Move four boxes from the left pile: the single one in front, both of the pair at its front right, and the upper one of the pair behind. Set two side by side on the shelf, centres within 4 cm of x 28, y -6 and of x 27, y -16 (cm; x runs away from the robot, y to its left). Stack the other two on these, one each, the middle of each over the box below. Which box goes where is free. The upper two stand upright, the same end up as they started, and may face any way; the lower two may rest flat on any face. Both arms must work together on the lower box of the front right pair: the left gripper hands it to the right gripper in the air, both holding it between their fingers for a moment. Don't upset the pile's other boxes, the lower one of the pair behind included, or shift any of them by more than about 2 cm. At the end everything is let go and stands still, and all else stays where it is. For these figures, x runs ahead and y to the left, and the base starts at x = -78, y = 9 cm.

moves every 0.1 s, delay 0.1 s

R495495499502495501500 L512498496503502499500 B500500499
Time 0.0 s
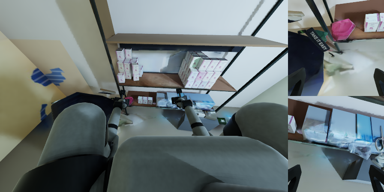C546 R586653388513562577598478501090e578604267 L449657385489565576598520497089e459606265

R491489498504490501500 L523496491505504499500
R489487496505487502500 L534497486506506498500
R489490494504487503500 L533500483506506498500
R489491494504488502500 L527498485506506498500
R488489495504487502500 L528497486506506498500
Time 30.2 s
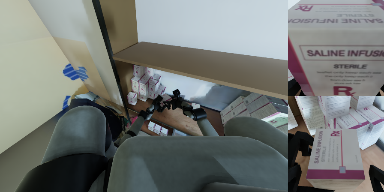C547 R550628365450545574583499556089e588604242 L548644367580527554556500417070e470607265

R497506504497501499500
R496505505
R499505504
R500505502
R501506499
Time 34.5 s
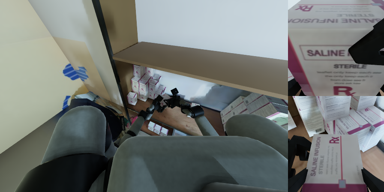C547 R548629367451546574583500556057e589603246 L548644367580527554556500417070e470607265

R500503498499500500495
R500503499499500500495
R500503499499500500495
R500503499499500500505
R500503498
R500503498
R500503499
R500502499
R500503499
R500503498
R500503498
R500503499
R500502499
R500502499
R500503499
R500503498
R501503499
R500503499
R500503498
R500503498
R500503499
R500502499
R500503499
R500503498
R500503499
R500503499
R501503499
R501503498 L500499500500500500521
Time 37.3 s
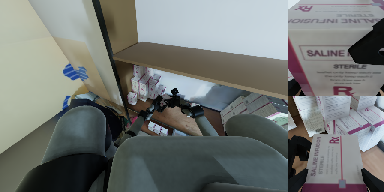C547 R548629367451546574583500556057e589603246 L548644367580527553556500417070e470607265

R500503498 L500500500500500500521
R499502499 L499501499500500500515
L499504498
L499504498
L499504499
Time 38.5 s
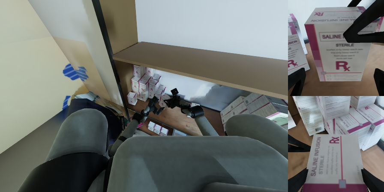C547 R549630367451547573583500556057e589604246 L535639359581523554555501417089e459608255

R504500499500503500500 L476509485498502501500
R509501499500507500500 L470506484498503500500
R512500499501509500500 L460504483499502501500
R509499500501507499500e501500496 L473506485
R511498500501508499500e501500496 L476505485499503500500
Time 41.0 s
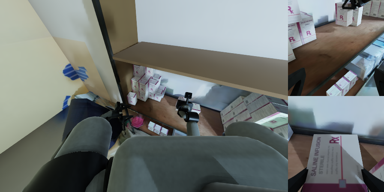C547 R585635362530548583594499466057e557613240 L478633339594515529530501405089e429594241

R504510500501504500500 L497504498
R504508500 L497505498
R504507499 L497504498
R505507498500502500500e494500501 L498503498
R504507499e493500501 L498504498
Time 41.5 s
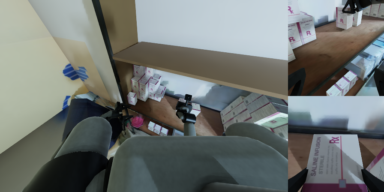C547 R586639362533547582593499463057e552613241 L478633339594515529530501405089e429594241

R502504500e501500500 L497505498e499499499
R502504500501502499500 L497504499
R503504499 L497503499
R502502499 L497504498
R502501499 L497504498
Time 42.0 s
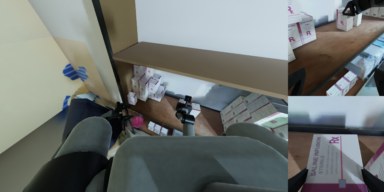C547 R586641362534547582592499462057e551613241 L478633339594515529530501405089e429594241

L497503499
L497503499
L497504499
L497504499
L497504499
L497504498
L497504498
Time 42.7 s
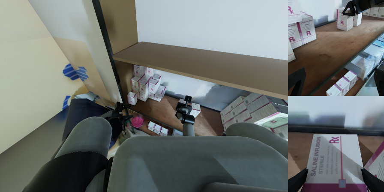C547 R586641362535546581592499461057e551613241 L478633339594515530530501405089e429594241

L498503499
L498503499
L498503499
L498503499
L498502499
L499502499
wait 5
R500500500500500501523
R500500500500500501523
R499500500500500500515
R500500500
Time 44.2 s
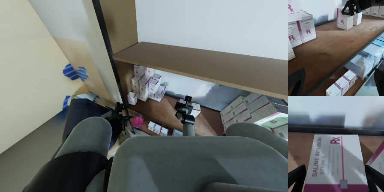C547 R586641362535546581592499461078e551613240 L478634339594515530530500405089e429593241

hold
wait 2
R497488494502500499500
R494476488505499498500
R488466485507496497500
R485466485507493496500
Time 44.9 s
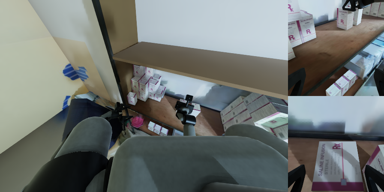C547 R584632359534541585593500462078e551612237 L478634339594516530530500405089e429593241

R480474496506487497500
R477484508504482499500e505499493
R477492515502480500500e508500502
R481492516501481500500
R480493518501480499500
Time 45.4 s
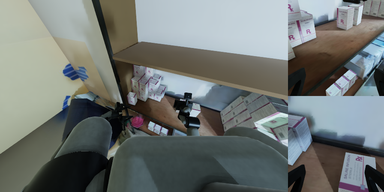C547 R574624361511534593599500489078e556612232 L478634339594516530530500405089e429593241

R478492520502480500500
R478494519502480500500
R479493518502480500500
R478492519502480500500
R479492519502480500500
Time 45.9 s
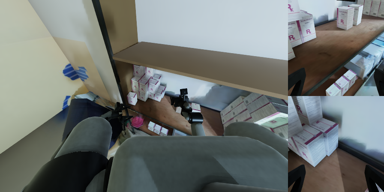C547 R563622370478532592597500523078e568611239 L478634339594516530530500405089e429593241

R479491519502480501500e528493523
R480491518502480500500e528491525
R479491518502480500500
R479491518502480501500
R477492518501479501500
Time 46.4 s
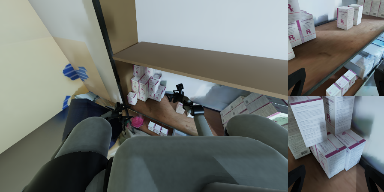C547 R553619379449529581584500554078e579608250 L478634339594516530530500405089e429593241

R479491517502480501500
R486491511502488500500
R488493509501490501500
R486496508500488501500
R487496509500488501500
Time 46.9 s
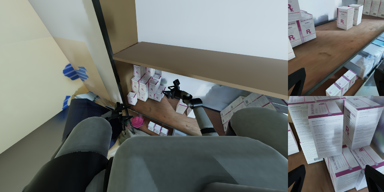C547 R546618384431528566569501572078e583603261 L478634339594516530530500405089e429593241

R491491508502491500500
R491494506501492501500
R491497504500493501500
R491497504500493501500
R491495505501493501500
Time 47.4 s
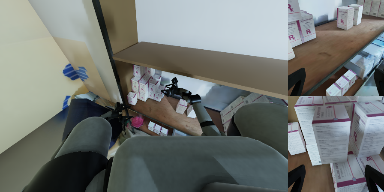C547 R543616387423528558560500580078e585600268 L478634339594516530530500405089e429593241

R492495505501493501500
R491495504501494501500
R493495502501496501500
R495497500
R496499499
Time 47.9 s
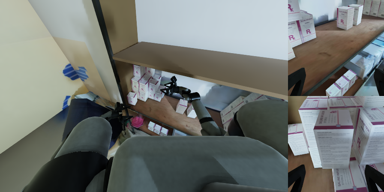C547 R541615389420527553555499583078e585598272 L478634339594516530530500405089e429593241

R497499499
R497499499
R497499499
R497499499
R497499499
R497499499
R497499499
R498499500
R498499500
hold
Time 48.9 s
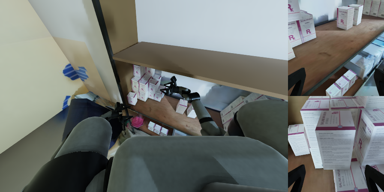C547 R540615389419526553554500584078e584598273 L478634339594516530530500405089e429593241

hold
R489503507
R480506514
R473505518
R477501518
R481499516
R486500512
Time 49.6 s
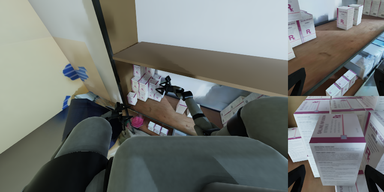C547 R529618395418526551553501585078e578597279 L478634339594516530530500405089e429593241

R489501510
R491501509
R492500508
R493499507
R495500506
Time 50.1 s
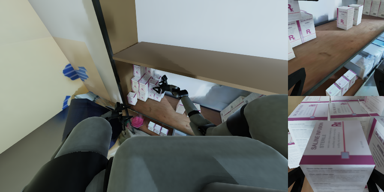C547 R525619398418526551553501585078e575595283 L478634339594516530530500405089e429593241

R494501506
R494501506
R495500505
R498499504
R501500503
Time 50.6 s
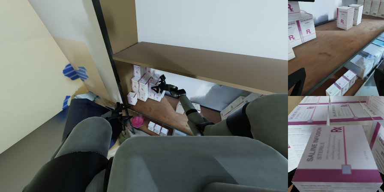C547 R522619400418526551553501585078e573595285 L478634339594516530530500405089e429593241

R502500502
R501500502
hold
hold
R501500501
R501500502
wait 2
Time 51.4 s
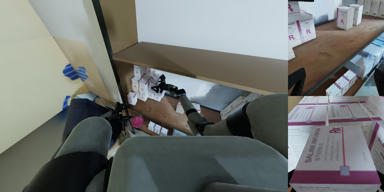C547 R522619400418526552554500584078e573594285 L478634339594516530530500405089e429593241

R501500501500500499495
R501500500500500499495
R501500500500500500490
R501502500500500500490
R501502500500500500490
R501501500499500500490
